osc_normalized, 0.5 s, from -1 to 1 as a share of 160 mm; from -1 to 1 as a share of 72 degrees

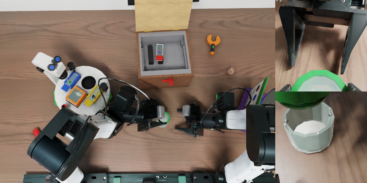R 231 -119 20, 16 85 -50, 98 -19 -1, 68. L 228 -51 76, 2 -90 -43, -100 -2 0, 44. Camera 19 23 914, 35 2 -94, 0 -100 -2

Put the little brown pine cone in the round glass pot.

[0.206, -0.317, 0.059, -0.049, 0.127, -0.425, -0.37, 0.000, 0.000, 0.000, 0.000, 0.000, 0.000, 0.16]
